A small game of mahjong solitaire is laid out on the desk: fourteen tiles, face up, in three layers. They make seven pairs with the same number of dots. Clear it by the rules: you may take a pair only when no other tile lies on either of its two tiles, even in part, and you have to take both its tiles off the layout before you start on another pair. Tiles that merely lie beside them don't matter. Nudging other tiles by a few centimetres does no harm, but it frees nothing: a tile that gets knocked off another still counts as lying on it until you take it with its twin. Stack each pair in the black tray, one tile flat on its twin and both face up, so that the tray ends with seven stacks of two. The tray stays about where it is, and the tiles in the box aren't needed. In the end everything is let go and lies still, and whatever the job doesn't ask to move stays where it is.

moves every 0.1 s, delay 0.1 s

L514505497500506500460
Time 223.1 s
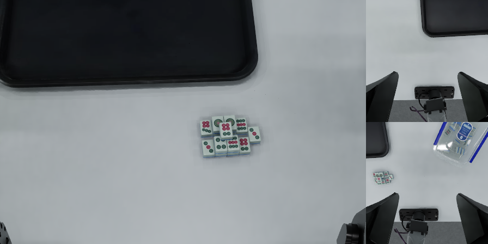C565 R567602348501587549600499500087 L431604349502588548600498499087

L528510493501512500460
L535511491501514499466
L538506489505516499489
L538504491507517499494
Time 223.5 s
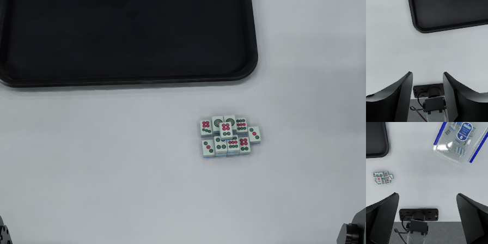C565 R567602348501587549600499500087 L441610346509589544599497485038

L535505492506516499500
L537506493505517498500
L539508494505518498500
L534507494505517498500
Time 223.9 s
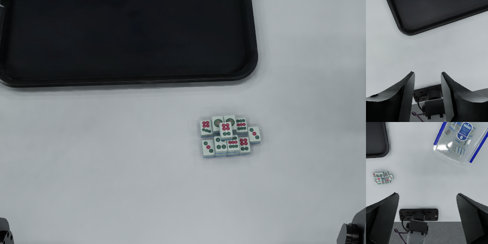C565 R567602348501587549600499500087 L451614343516589543595498470038

L535507493505517497500
L537507493506517497500
L537507493505517497500
L539508492505518496500
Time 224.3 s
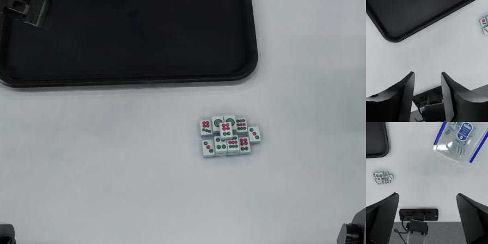C565 R567602348501587549600499500087 L464620340524588540587498452038

L539509493505519496500
L535508493505517496500
L536509493505518495500
L538510493506519495500
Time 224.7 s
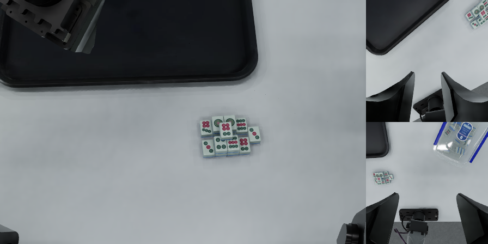C565 R567602348501587549600499500087 L473624338530588536579497439038

L536509493505518495500
L538510492505519495500
L538512493505520495500
L535512494504518495500
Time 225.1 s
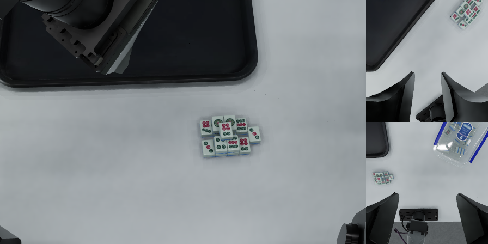C565 R567602348501587549600499500087 L484630335538587532567498426038

L536515494504519496500
L538519495503520496500
L535519494502519496500
L535522494502519496500
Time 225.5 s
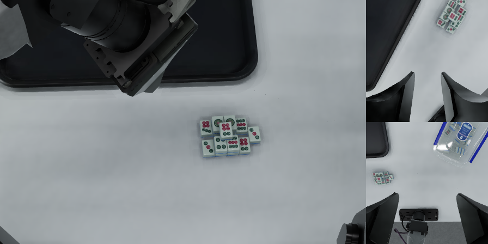C565 R567602348501587549600499500087 L493637332544586525553498415038

L536523494503520495500
L535521494503520495500
L534525494502520496500
L531524495503520495500
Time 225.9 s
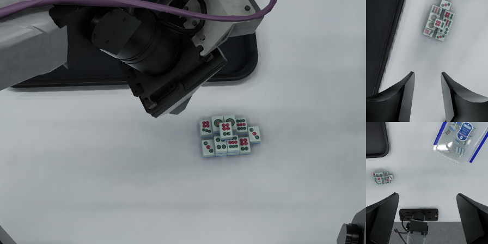C565 R567602348501587549600499500087 L501645330548586519538498408038

L529524494502519495500
L522515495502515495500
L519511497502514495500
L517510497502513495500
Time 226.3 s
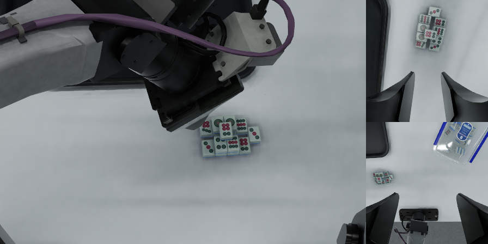C565 R567602348501587549600499500087 L507652329551585513526499403038

L515513496501512497500
L513514494500511497500
L512511494500510497500
L511509495500510497500
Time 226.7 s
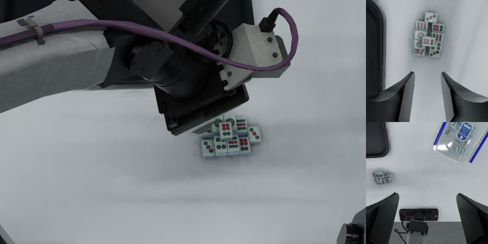C565 R567602348501587549600499500087 L509656329553584510518500402038

L511508495500509497500
L510509494500509498500
L509509493499509498500
L508506494499507498500
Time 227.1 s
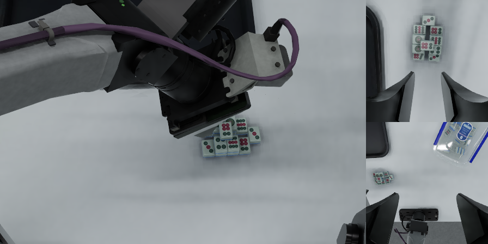C565 R567602348501587549600499500087 L510659328554584508513501401038

L507503495499506498500
L506501495499505498500
L505501495499504498500
L505501494499504498500
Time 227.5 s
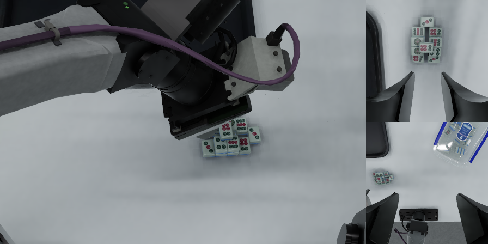C565 R567602348501587549600499500087 L511659329554584507512501401038

L505501494498504498500
L504501495498503498500
L503501497
L501501498
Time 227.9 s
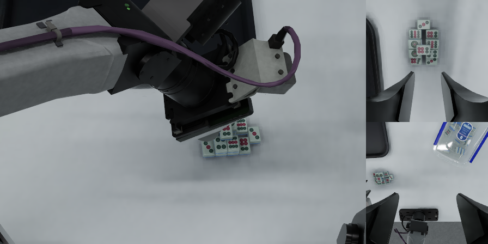C565 R567602348501587549600499500087 L512659327556583505509500400038

hold
hold
hold
hold
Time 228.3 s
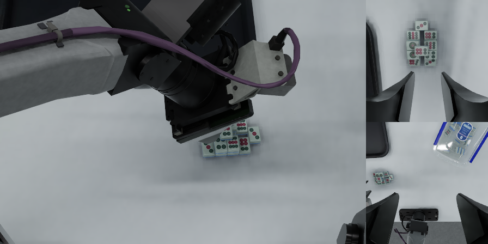C565 R567602348501587549600499500087 L512660327556583504508499400038

hold
L511501503
L522502505501500500500
L534504508
L543501514503499498500
L542503518504497497500
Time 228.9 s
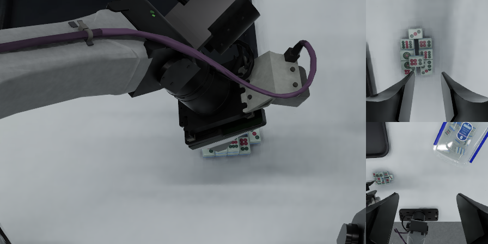C565 R567602348501587549600499500087 L519664326554584499504497400038

L536506518504496497500
L526505515503495498500
L519505514504495498500
L515504513504495497500
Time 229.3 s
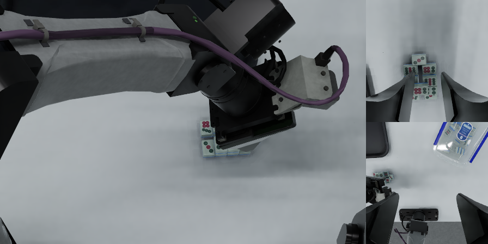C565 R567602348501587549600499500087 L527669328555584500503497400038

L513504513504495497500
L510506511503495498500
L506506509502496499500
L503507507502496500500
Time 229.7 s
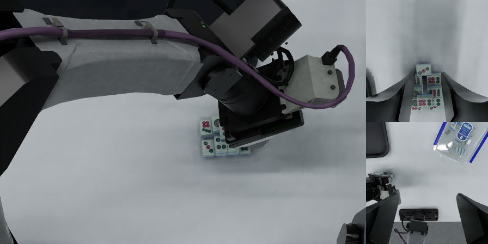C565 R567602348501587549600499500087 L530671330557582502504499400038

L501509505501496501500
L500511504501496501500
L499512504501496502500
L499510504501496502500
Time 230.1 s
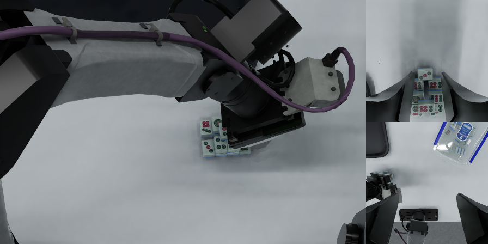C565 R567602348501587549600499500087 L531673330558582502504500400038

L500506505501496501500
L499504505501496501500
L499503504501496501500
L498503504501496502500
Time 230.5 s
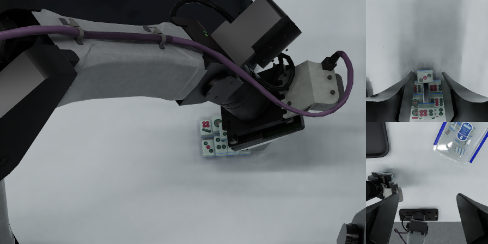C565 R567602348501587549600499500087 L531674330558581502504500400038

L498503504501496502500
L498503503500497501500
L499502502
hold
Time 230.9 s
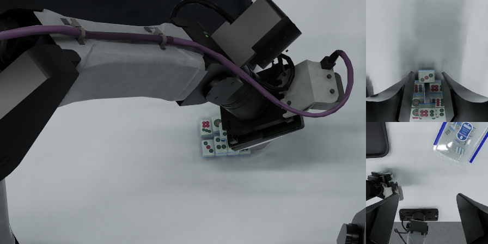C565 R567602348501587549600499500087 L531674331557582504506501400038

hold
hold
L499500501500500500474
L500500501500500500474
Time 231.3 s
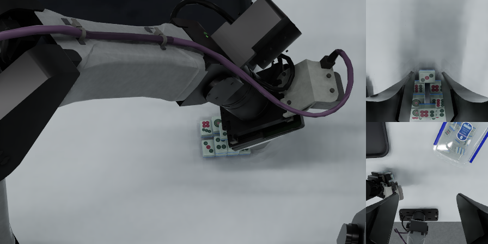C565 R567602348501587549600499500087 L531674331557582505507501400029

L500500501500500500484
L500500501500500500491
L500500501500500500491
L500500500500500500492
L501495500
L502490500
L504479501
L507467501
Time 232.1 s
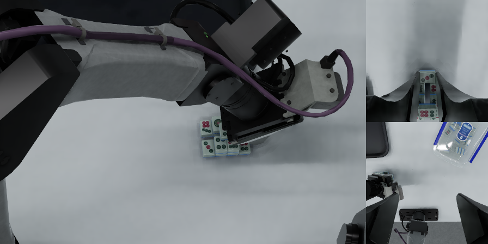C565 R567602348501587549600499500087 L530674331557582504507500400022

L498456515
L485451528
L474460534
L468468536
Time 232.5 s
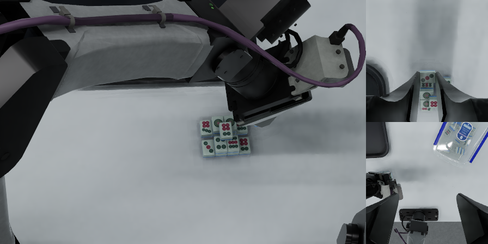C565 R567602348501587549600499500087 L529666340556582507511501401022

L470475530500504500490
L481479516500506499490
L483482518499507498490
L481487521499506498490
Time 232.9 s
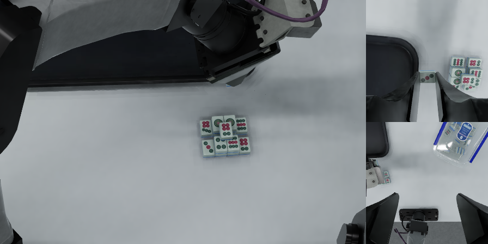C565 R567602348501587549600499500087 L521662349555583508512502401022

L478489530499505498490
L482493522498505499490
L483496520498506500490
L482497520498506499490
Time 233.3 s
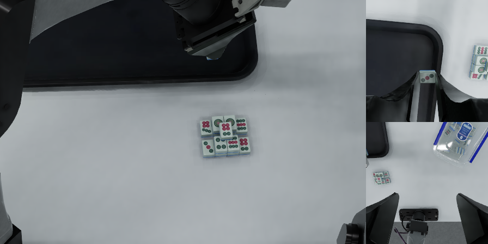C565 R567602348501587549600499500087 L514661360556583509513502401022

L479497526498506499490
L482497520498505499490
L483500520498505499490
L485502517497506498490
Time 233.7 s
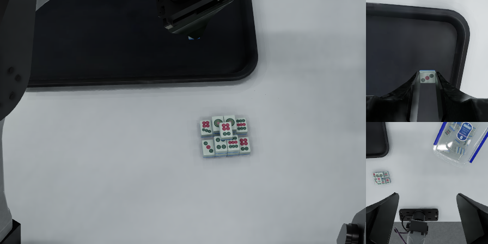C565 R567602348501587549600499500087 L507663370555583510513503401022

L486503519497506498490
L487502514497504498490
L491504506498504498490
L497505500498505498490
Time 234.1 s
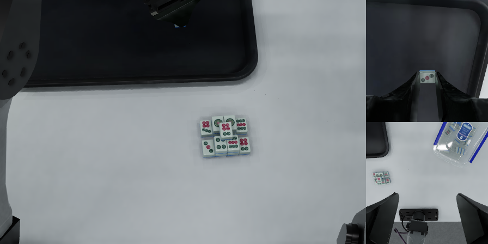C565 R567602348501587549600499500087 L502667377555583509511503401022

L500507499498505497490
L499510499497504498490
L499506499498503498490
L500504499499503497490
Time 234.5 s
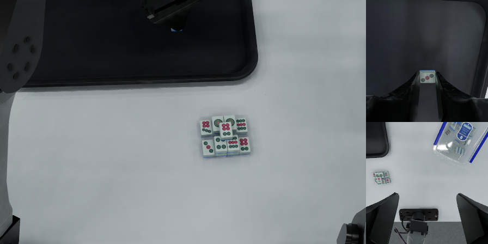C565 R567602348501587549600499500087 L502670377555584506510501400022

L501503499499503497490
L501505499499502497490
L501508497498502497490
L501510496498502497490
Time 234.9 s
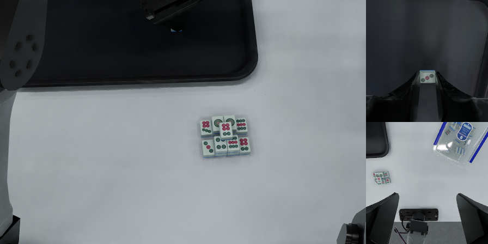C565 R567602348501587549600499500087 L502671377555583507509502400022

L501507496498502497490
L501504497498502497490
L501501497499502497490
L501500497499502497490
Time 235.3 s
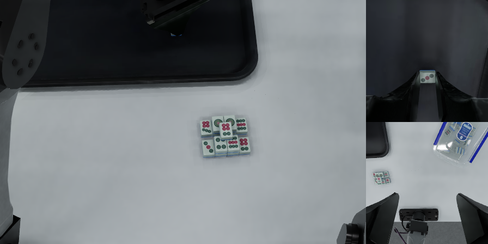C565 R567602348501587549600499500087 L502673377555583507509502400022

L501500496498502498490
L501498496498502498490
L500498497498502498490
L500499497
